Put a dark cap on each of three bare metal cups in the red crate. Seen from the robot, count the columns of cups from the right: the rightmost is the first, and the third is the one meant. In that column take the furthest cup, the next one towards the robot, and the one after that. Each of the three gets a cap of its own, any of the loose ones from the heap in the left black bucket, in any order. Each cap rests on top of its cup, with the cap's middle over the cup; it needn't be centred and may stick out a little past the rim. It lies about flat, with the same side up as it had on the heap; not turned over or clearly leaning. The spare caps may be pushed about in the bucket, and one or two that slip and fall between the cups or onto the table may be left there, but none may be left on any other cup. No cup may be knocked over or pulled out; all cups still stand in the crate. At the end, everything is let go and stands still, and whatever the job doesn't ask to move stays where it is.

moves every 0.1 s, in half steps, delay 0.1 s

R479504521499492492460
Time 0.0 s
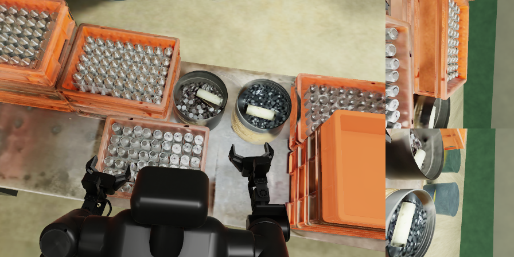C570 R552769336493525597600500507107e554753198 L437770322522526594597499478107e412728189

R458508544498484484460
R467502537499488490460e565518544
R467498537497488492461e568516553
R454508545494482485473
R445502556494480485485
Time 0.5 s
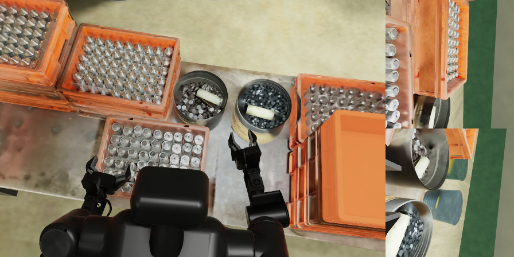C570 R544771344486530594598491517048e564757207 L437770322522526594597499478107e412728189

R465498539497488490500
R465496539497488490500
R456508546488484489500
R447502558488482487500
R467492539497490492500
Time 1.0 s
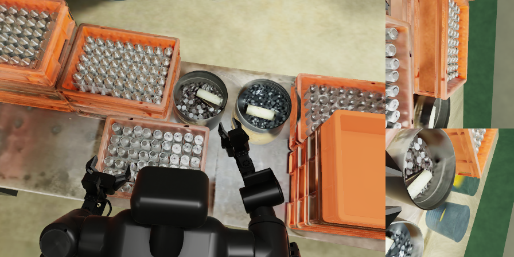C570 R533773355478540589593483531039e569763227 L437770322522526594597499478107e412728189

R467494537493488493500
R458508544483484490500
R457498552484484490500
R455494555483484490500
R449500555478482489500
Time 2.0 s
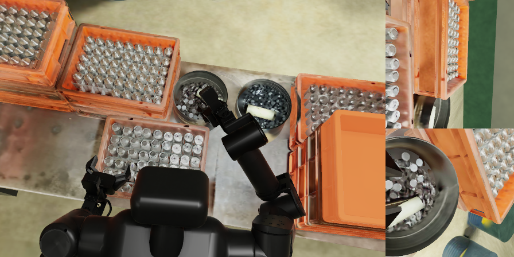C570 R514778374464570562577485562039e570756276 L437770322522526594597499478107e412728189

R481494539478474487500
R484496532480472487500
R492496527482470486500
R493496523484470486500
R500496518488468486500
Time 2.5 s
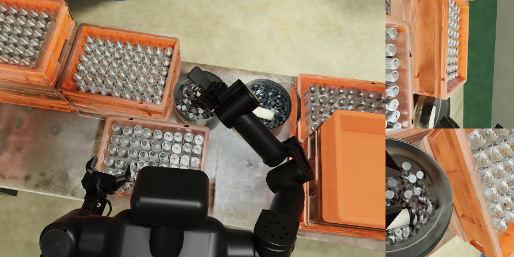C570 R507778381459584535557494582039e573737298 L437770322522526594597499478107e412728189

R502498514490466487500
R508498511492466487500
R509498509494464487500
R511498505496464488500
R512500502496464488500
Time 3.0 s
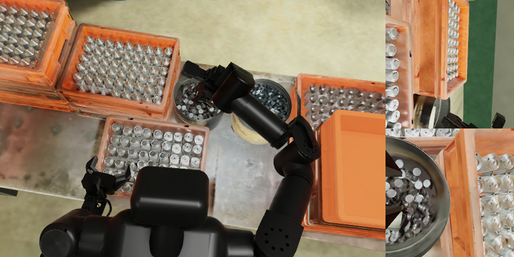C570 R507778382459590514528497596039e574722307 L437770322522526594597499478107e412728189

R512500500499464490500
R510500499499464490500
R512500496499464490500
R512500496501464492500
R512500496501464492500
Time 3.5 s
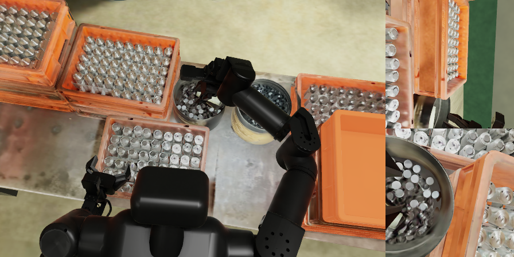C570 R509778381464593500494498600039e573715310 L437770322522526594597499478107e412728189

R513500494499462492500
R511498492501462492500
R513498494501464492500
R513500492501464494500
R513500494501464494500
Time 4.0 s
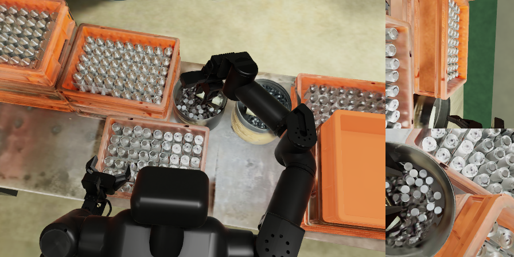C570 R511778379472595489461499592039e571712312 L437770322522526594597499478107e412728189

R508500497501478496500
R502500500500494498500
hold
hold
hold
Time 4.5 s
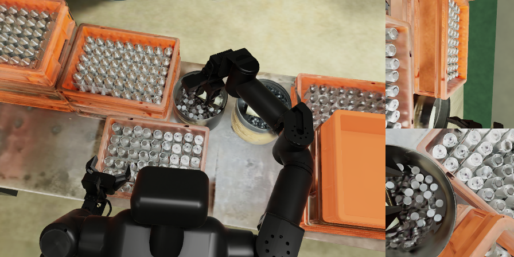C570 R513778378476596486449500586039e569712313 L437770322522526594597499478107e412728189

hold
R495524495500492500487
R492548489500486500487
R493570481500478500491
R493570481500474500500
R496560482498476498500
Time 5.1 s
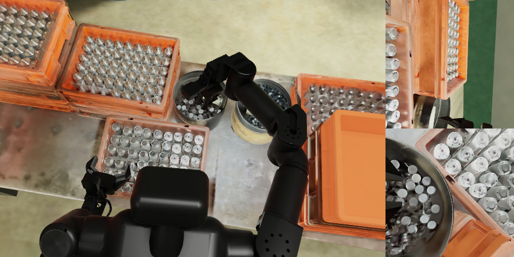C570 R512787376477596483439499579027e565715313 L437770322522526594597499478107e412728189

R496550486500482498500
R498542488500488500500
R498534488498490500500
R499528492500492500500
R499524494500494500500
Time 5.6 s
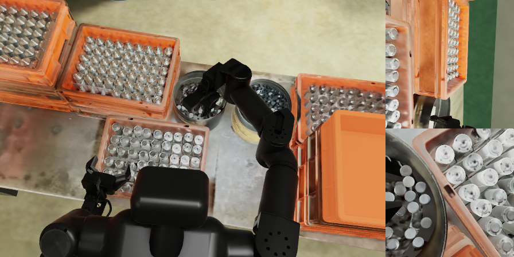C570 R511797373480596480428500569027e558719313 L437770322522526594597499478107e412728189

R501520494500496500500
R499518494500496500500
R499516494500494500500
R499516494
R499514496500496498500
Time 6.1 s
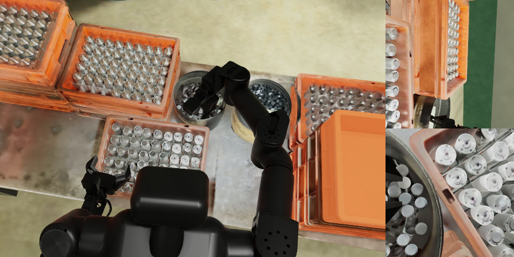C570 R511801371481596479425499566027e554721313 L437770322522526594597499478107e412728189

R499510496
R498504498
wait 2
R500506498
R499512496
R499514496
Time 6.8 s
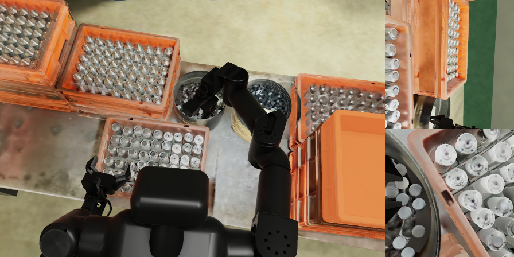C570 R510803371482596479424500565027e552722313 L437770322522526594597499478107e412728189

R500514498
R500512500
R500512500
R500510498
R500510498
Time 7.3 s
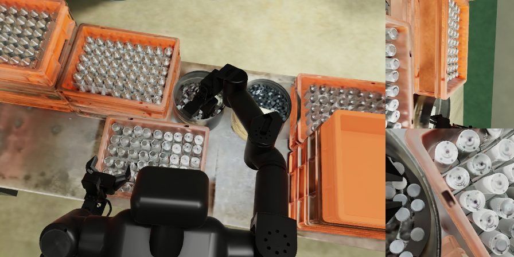C570 R510806371482596479424500565027e550723313 L437770322522526594597499478107e412728189

R500500500
hold
R500498500
R502500500
hold
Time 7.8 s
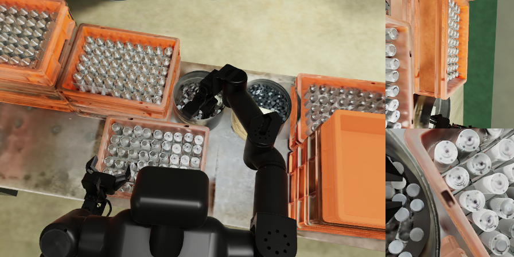C570 R510806371482596479424500565027e549723313 L437770322522526594597499478107e412728189

hold
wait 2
R500498500500500500473
R500498500500500500473
R498500500500500500483
R500500500500500500483
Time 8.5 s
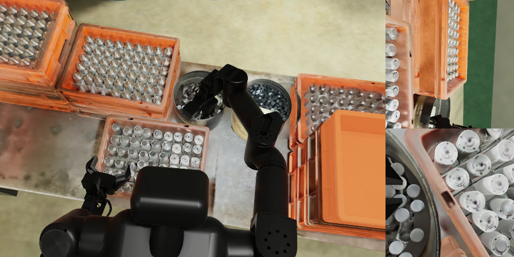C570 R511806371482596479424500565017e550723313 L437770322522526594597499478107e412728189

R500500500500500500483
hold
R499476504
R497450508
R492414513
R487394512
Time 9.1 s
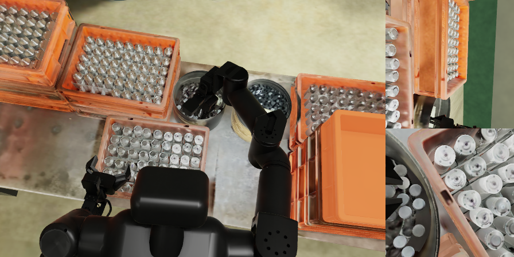C570 R510800371483596478424501565017e554720314 L437770322522526594597499478107e412728189

R475390491
R466396472
R461434453
R462468443502500502490
R465488436
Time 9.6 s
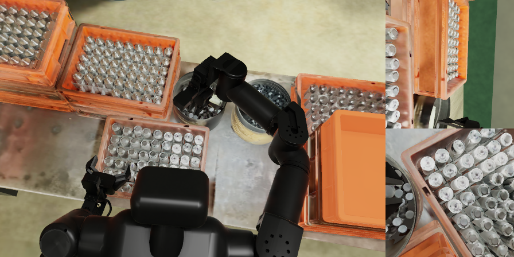C570 R503778365482596479424500566017e567713313 L437770322522526594597499478107e412728189

R467504436
R467518438
R469526434
R482518458
R484524460
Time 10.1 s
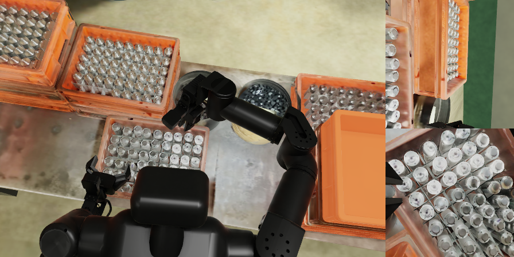C570 R495780350482596479424500565017e573715310 L437770322522526594597499478107e412728189

R482534454
R473542437498500500490
R484526460
R487530461
R482540458
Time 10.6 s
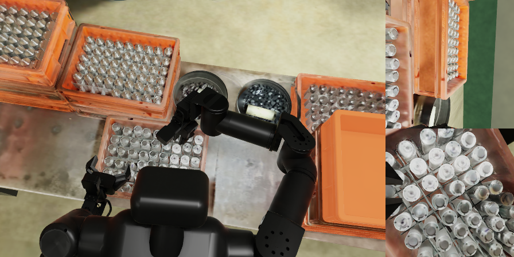C570 R491787340482596480425500566017e573720309 L437770322522526594597499478107e412728189

R479548446
R485532464
R490530473
R491530479
R491530477
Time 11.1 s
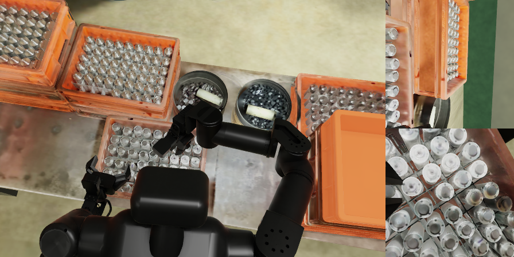C570 R487796332482596480425500566017e573724307 L437770322522526594597499478107e412728189

R494524483
R494520485
R494516487
R494514489
R497514490
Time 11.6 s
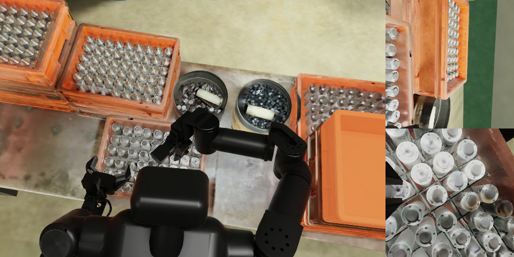C570 R486801329482596479425500566017e572727306 L437770322522526594597499478107e412728189

R497514490
R497514490
R497508494
R497504496
hold
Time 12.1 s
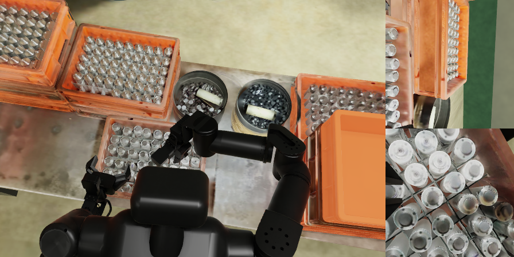C570 R485803327482596479425500566017e571728305 L437770322522526594597499478107e412728189

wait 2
R500502500500502500514
R500500500500502500510
R501476510500504500507
R503452522500506500500
R509424549500516502500
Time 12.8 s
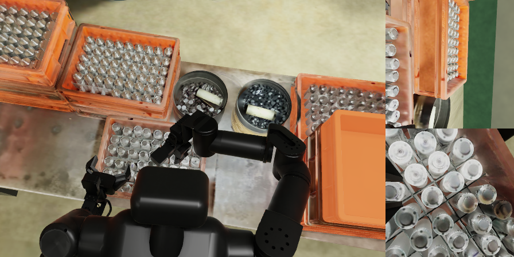C570 R485801328482596479426501568026e571727306 L437770322522526594597499478107e412728189

R515410567501524504500
R522414586501530504500
R525424593501534504500
R526446589500532502500
R523462578500528502500
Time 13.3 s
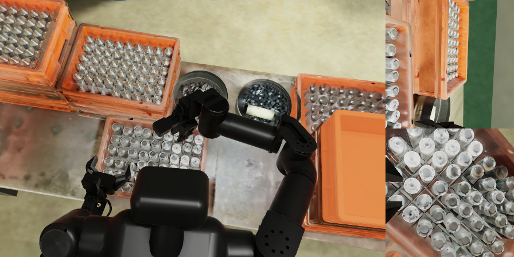C570 R490783345475595483444500583026e574721308 L437770322522526594597499478107e412728189

R520472570500526502500
R512480545500516502500
R512490547500516502500
R516496560500522502500
R522496574500526502500
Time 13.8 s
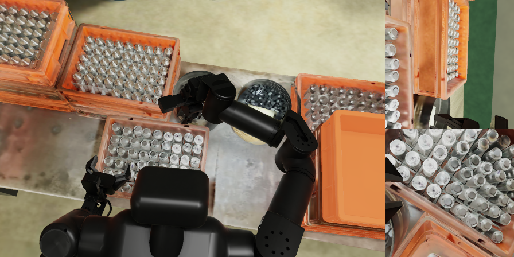C570 R494778360471595488461499592026e572718310 L437770322522526594597499478107e412728189

R512496547498516502500
R510508545498516502500
R512520557500520502500
R517528566500524502500
R510518541498514502500
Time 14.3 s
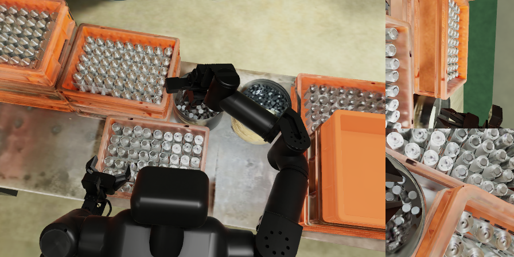C570 R499781375468595494478499598026e567719311 L437770322522526594597499478107e412728189

R504530532498514502500
R503546538498518502500
R505558538498518502500
R502540526498512502500
R498534514498508500500
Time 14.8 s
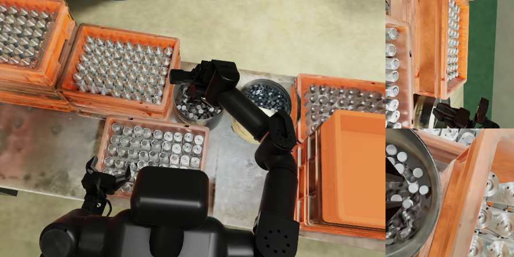C570 R500791385466594498492500600026e559722312 L437770322522526594597499478107e412728189

R495534511500508500500
R497536506500506500500
R499528504500504502500
R499522504
R499518504498504500500
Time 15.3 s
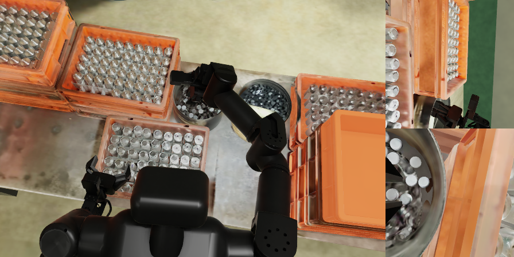C570 R500798387466594500498499600026e553724312 L437770322522526594597499478107e412728189

R497516505
R497514505
R498514502500502502500
R500514502
R498508502
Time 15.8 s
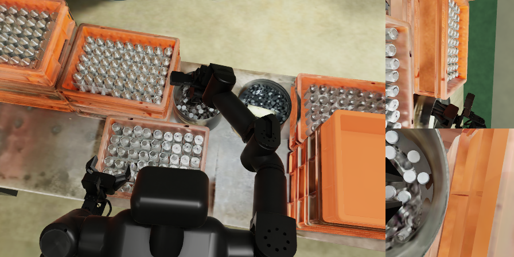C570 R500802388466594500500500600026e549725312 L437770322522526594597499478107e412728189

hold
hold
hold
hold
R500504500
R500512500
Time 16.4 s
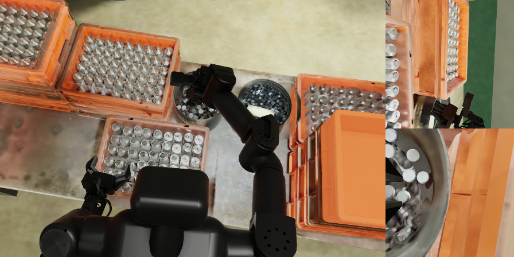C570 R500803388465594500500500600026e548725312 L437770322522526594597499478107e412728189

R500514498
R499512496
R500510498
R502510500
R502510500
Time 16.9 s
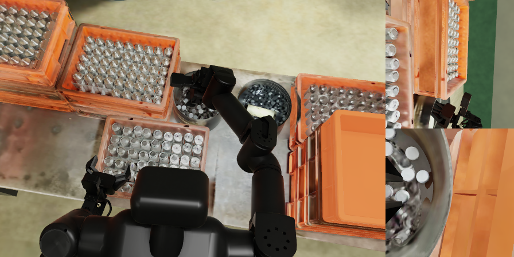C570 R500805388465594500500500600026e547726312 L437770322522526594597499478107e412728189

R502510498
R500500500
hold
hold
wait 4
R500500500500500500473
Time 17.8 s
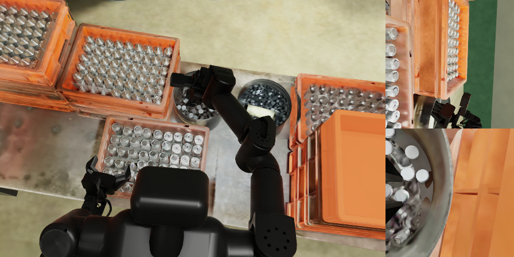C570 R499806388465594500500500600026e546726312 L437770322522526594597499478107e412728189

R500500500500500500473
R500502500500500500483
R500502500500500500483
R500500500500500500483
hold
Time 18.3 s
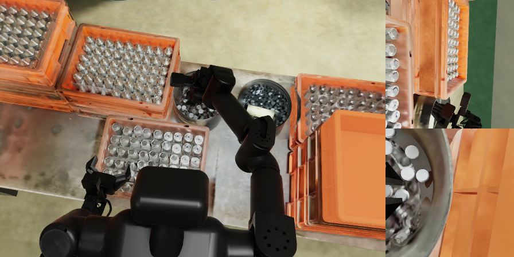C570 R499806389465594500500500600017e547725312 L437770322522526594597499478107e412728189

hold
R501478494
R501454490500498500490
R497422478502488502490
R494402469502484502490
R490400453502480500490
R484406442502476500490
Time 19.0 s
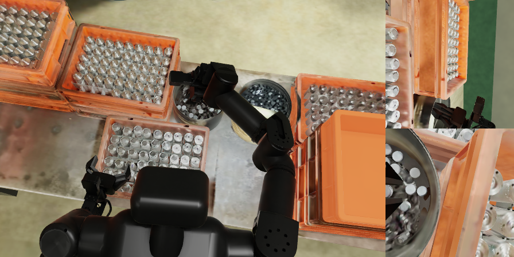C570 R499790382466594497493501600017e559723312 L437770322522526594597499478107e412728189

R481434436502478500490
R481458436502482498490
R479472436500482498490
R477488435502482500490
R479504432502482500490
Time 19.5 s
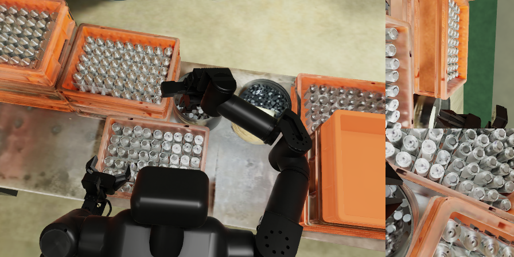C570 R494777367468594492476500597017e569720310 L437770322522526594597499478107e412728189

R478514430500482498490
R479526436500484498490
R479536438500484498490
R481544438498484498490
R484550446500484500490
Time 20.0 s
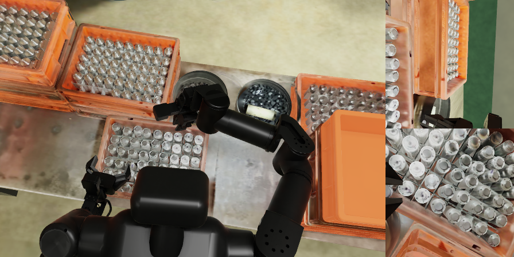C570 R489783351471595488462500593017e572723308 L437770322522526594597499478107e412728189

R487556451500486500490
R490554455498488498490
R492534469498492498490
R493530479
R494530483
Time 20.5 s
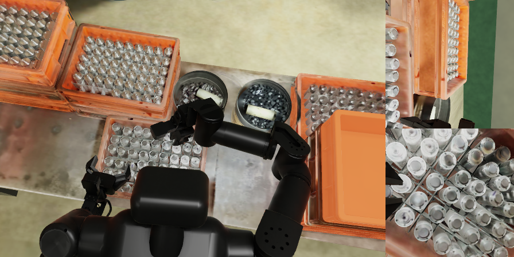C570 R486794342473595486454500589017e572728305 L437770322522526594597499478107e412728189

R495532480
R496526486
R497520490
R497516490
R497516490500498502490
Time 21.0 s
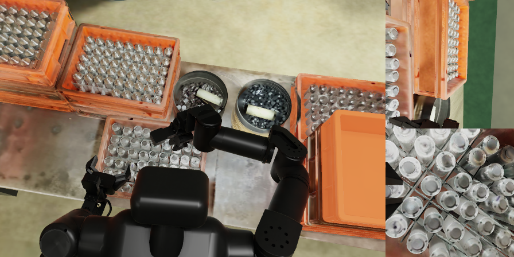C570 R486800339473595486454500589017e571731304 L437770322522526594597499478107e412728189

R497516492
R499514492
R499512494
R499508496
R500504498
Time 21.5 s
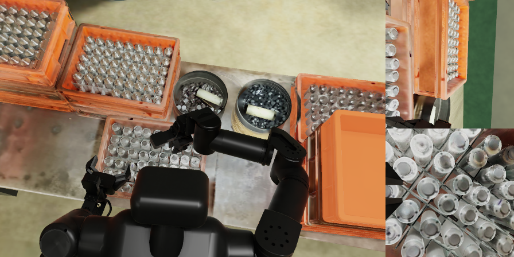C570 R485803337472595485453500588017e571732303 L437770322522526594597499478107e412728189

hold
hold
R498500498500498500514
R498500500500498500508
R501474510500500500506
R505450520
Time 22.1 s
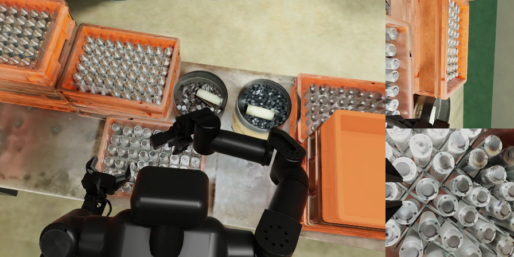C570 R485803337472595485453500588025e571732303 L437770322522526594597499478107e412728189

R510420545500506502500
R517404562501512504500
R524404584501516506500
R529414591501518506500
R530442587501516506500
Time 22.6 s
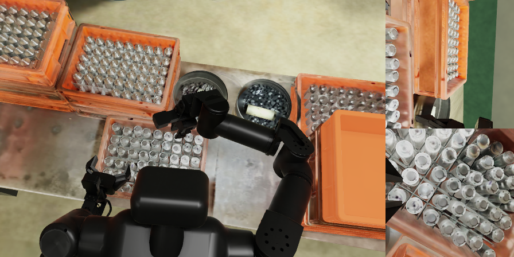C570 R489784350469594486460500592025e573724307 L437770322522526594597499478107e412728189

R525462577501514506500
R524474569499512504500
R512480547498508502500
R510500547499508504500
R510518557499510504500
